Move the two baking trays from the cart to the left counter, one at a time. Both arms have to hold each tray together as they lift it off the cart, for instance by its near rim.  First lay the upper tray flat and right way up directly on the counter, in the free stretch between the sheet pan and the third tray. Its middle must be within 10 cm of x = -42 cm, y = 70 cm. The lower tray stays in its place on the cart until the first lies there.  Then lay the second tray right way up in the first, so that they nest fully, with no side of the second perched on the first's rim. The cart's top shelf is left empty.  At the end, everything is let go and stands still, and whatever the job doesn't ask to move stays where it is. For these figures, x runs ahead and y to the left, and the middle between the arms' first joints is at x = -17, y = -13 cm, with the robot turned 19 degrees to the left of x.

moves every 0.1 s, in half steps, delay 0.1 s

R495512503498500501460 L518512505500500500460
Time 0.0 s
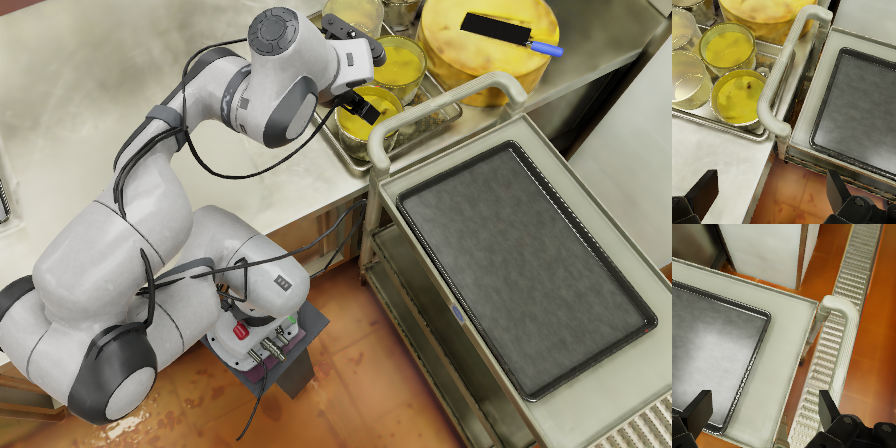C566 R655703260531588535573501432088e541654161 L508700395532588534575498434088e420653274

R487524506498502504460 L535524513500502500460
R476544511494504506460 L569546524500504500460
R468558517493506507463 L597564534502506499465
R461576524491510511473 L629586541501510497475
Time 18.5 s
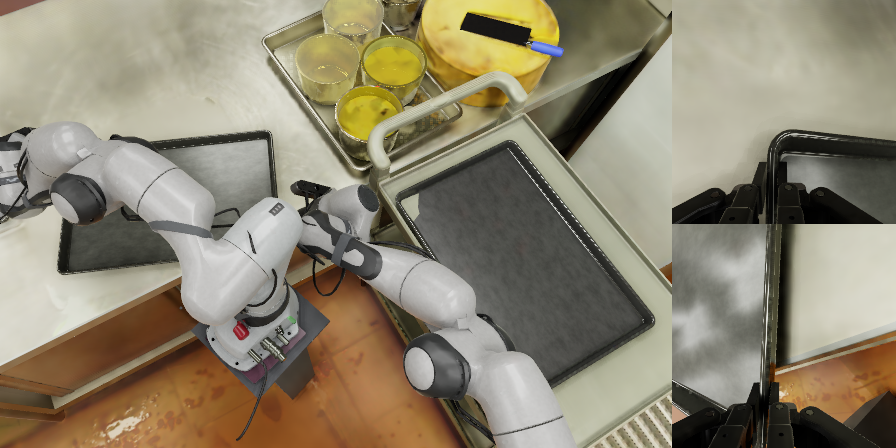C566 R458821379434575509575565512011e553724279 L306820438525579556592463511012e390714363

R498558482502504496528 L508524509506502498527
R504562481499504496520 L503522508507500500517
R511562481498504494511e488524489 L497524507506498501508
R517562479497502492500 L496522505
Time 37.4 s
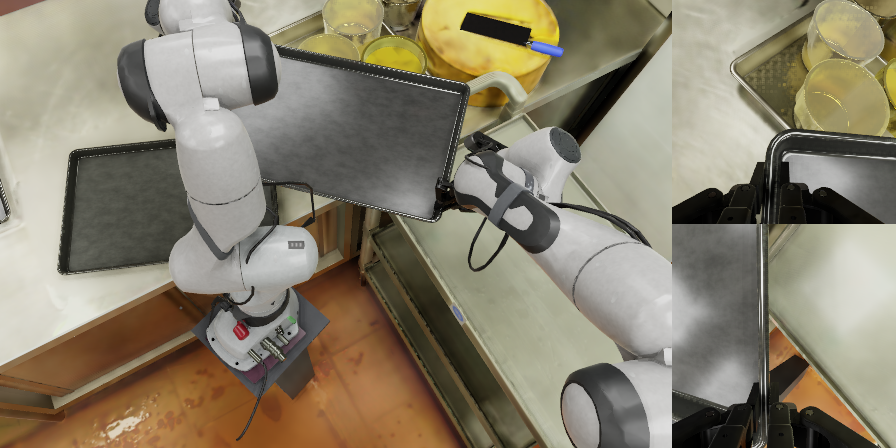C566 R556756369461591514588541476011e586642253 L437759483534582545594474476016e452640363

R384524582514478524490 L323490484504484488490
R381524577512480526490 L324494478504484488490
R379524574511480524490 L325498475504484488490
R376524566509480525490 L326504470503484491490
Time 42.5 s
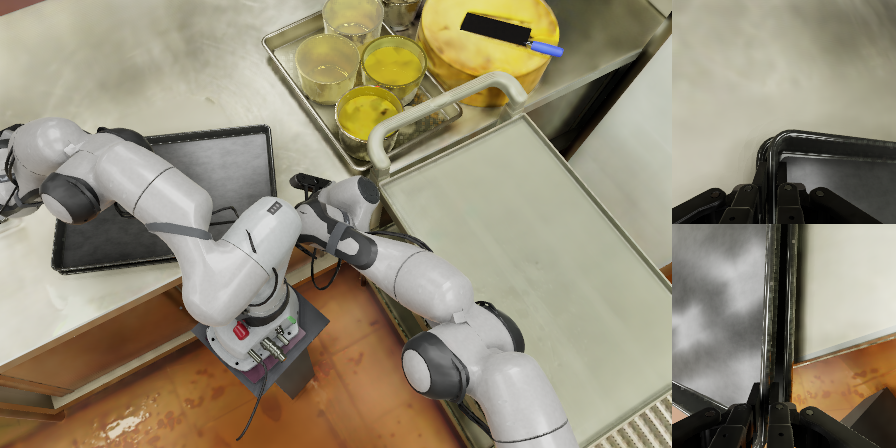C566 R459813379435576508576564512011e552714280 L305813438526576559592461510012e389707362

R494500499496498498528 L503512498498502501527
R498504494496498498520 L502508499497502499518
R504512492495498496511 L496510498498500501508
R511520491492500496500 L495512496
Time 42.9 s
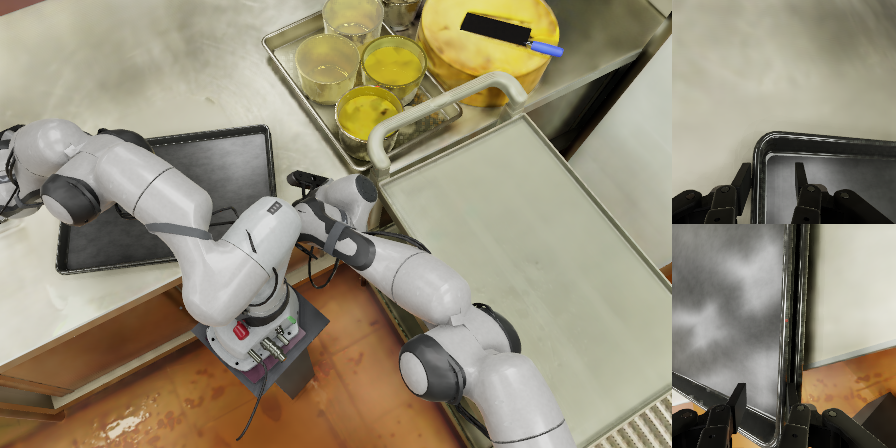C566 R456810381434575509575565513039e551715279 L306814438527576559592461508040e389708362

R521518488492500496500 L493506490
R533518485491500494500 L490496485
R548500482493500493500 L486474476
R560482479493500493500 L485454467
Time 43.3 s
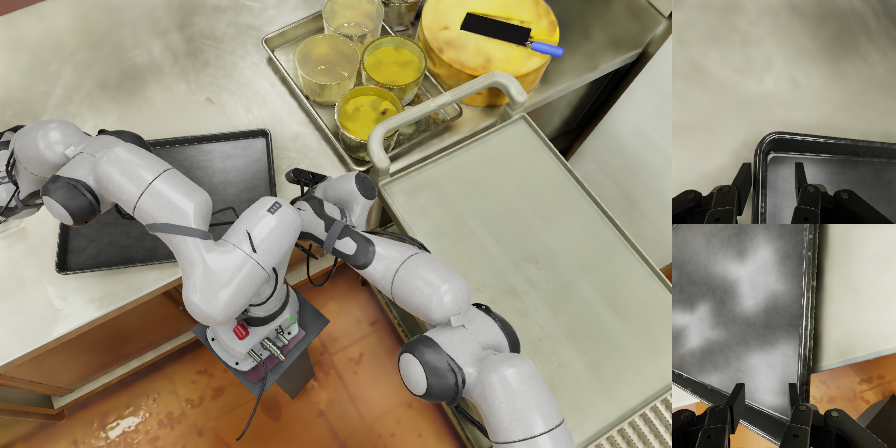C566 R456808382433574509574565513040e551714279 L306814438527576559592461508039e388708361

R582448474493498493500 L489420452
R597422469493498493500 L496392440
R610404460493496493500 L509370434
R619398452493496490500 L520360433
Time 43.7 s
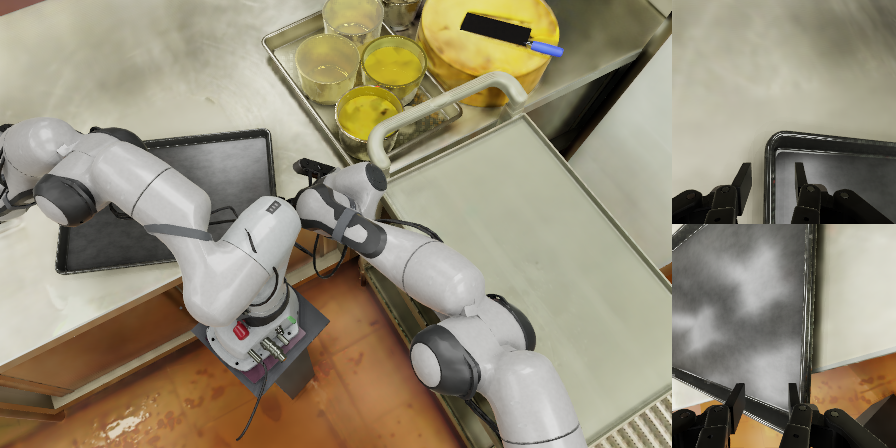C566 R461798384432573510574567512040e555704281 L302805433526576560592462509039e388702360

R612414444492496488500 L532374440
R603434438492496488500 L540392449
R579472435492496488500 L541432461
R561504437491496489500 L537464473
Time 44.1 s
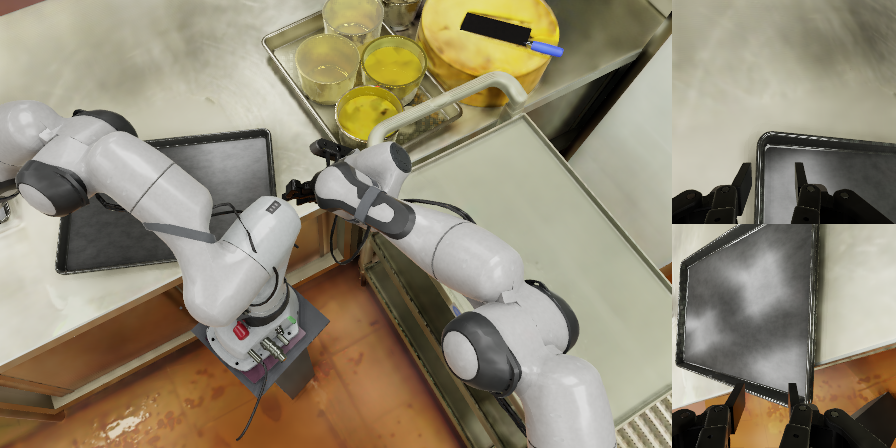C566 R471780385432573511573567512040e564687281 L301787427526576560592462508039e390688358

R546526443491496489500 L532488479
R539534450492496491500 L527498482
R537532458492496491500 L521500484
R537528466494498492500 L516496484
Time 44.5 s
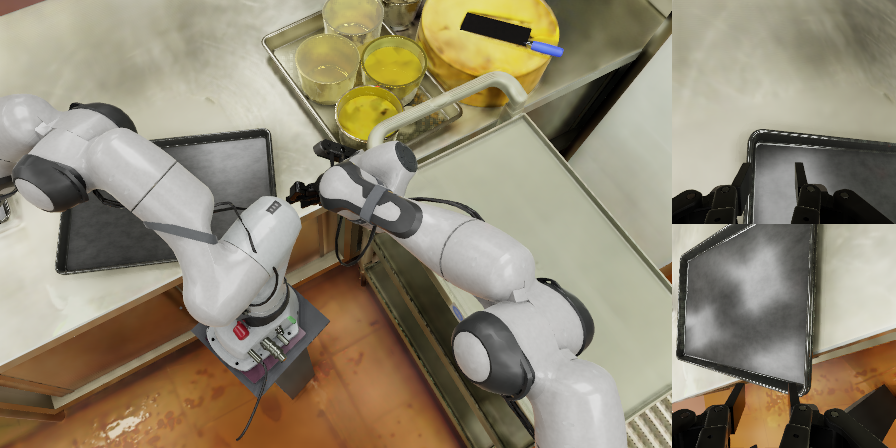C566 R474779382433574509574566512040e566681280 L304785426527575560592461508039e391683358

R534524468494498492500 L513494487
R525524469496498493500 L509496489
R514526471494498494500 L506500491
R504522478497498495500 L502504496
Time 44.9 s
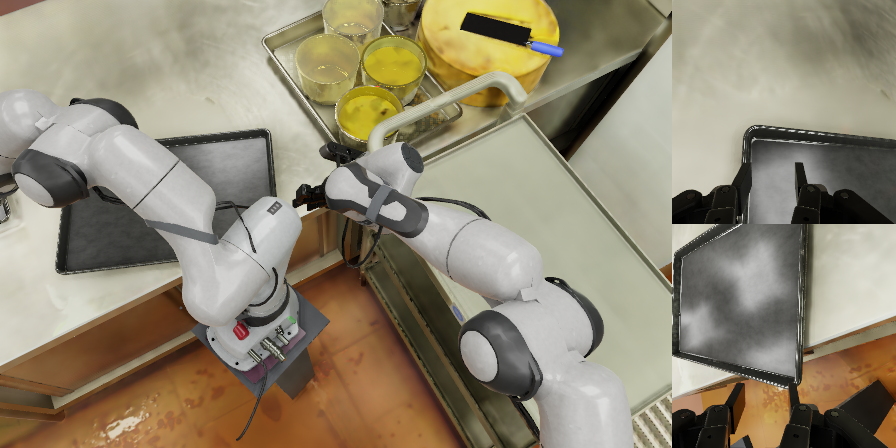C566 R478780380434575508575565512040e568679279 L306784425527576559592461508039e392680358

R499516488 L497508499
R496508498 L494508502
R496502505 L493506504
R497500507 L493504504
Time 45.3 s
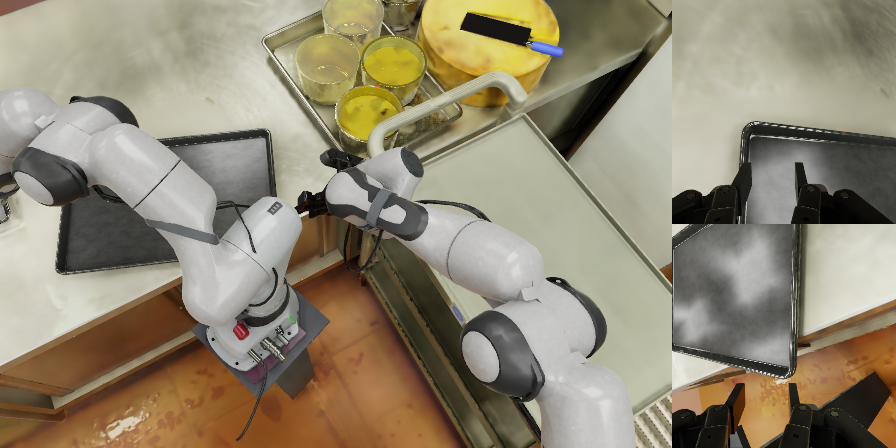C566 R478782377435576506576564511040e568678279 L306784424527577558592461509039e393679358

R498498508 L495502503
R498500508 L495502503
R497500507 L495502503
R497502507 L497502502
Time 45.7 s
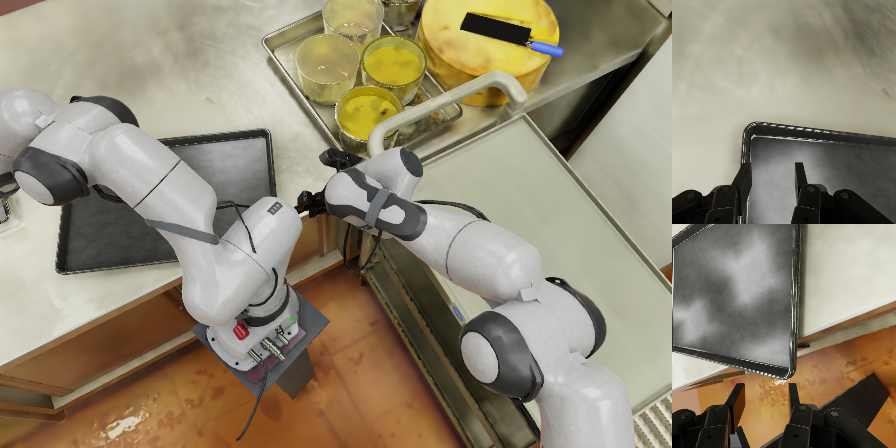C566 R478782377436576507576563511040e568678279 L306784424526577558592461509039e393679358

R499502506 L497502502
R499500506 L497502502
R499500506 L497502502
R498502504 L497502502
R497502502 L497502502
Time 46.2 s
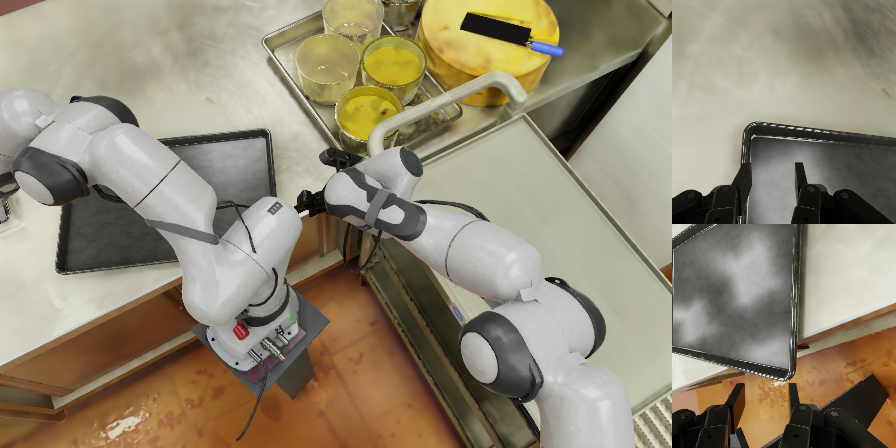C566 R478782377436576507577563512040e567678279 L306784424526577558592461509039e393679358

R498504501 L497502502
R498504501 L497502502
R498504501
R498504501
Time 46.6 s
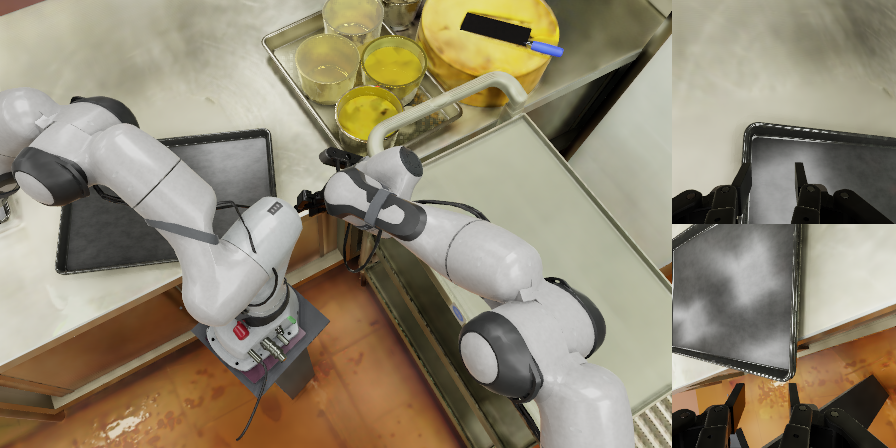C566 R478782377436576507577563512040e567678279 L306785424526577558592462509039e393679358

R498504501
hold
hold
hold
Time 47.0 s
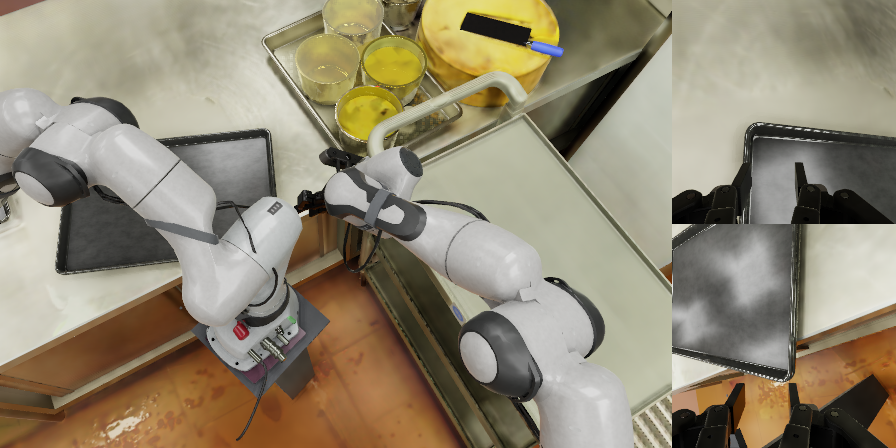C566 R478782378436576507577563512040e567679279 L305785424526577558592462509039e393680358

hold
hold
hold
hold
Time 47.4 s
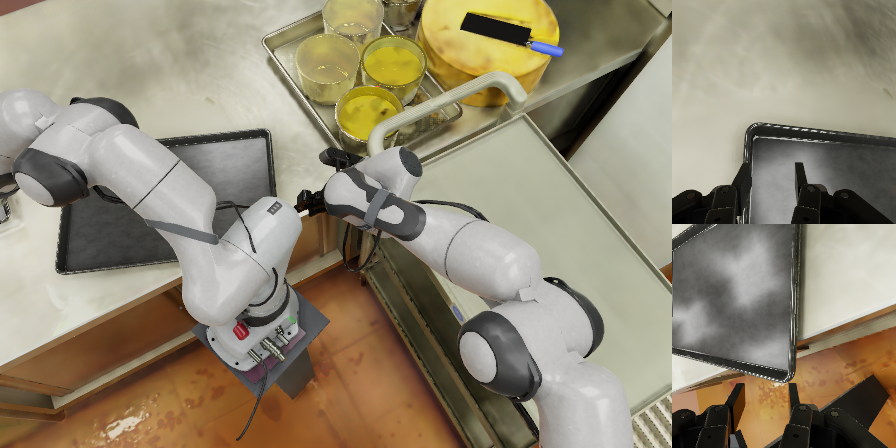C566 R478782378436576507577563511040e567679279 L305785424526577558592462509039e393680358

hold
hold
hold
hold
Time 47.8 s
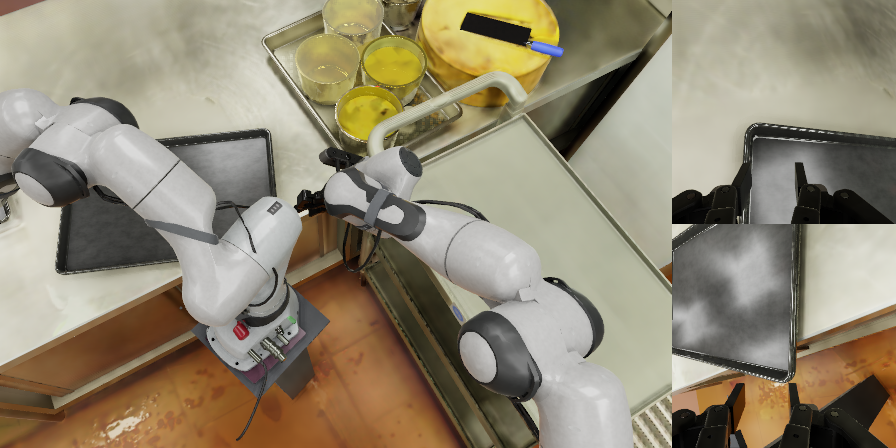C566 R478782378436576507577563511040e567679279 L305785424526577558592462509039e393680358

hold
hold
hold
hold
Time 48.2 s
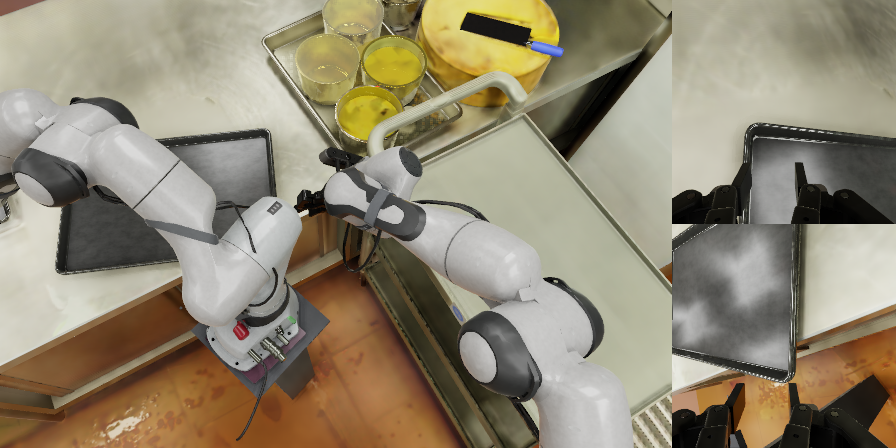C566 R478782378436576507577563511040e567679279 L305785424526577558592462509039e393680358

done
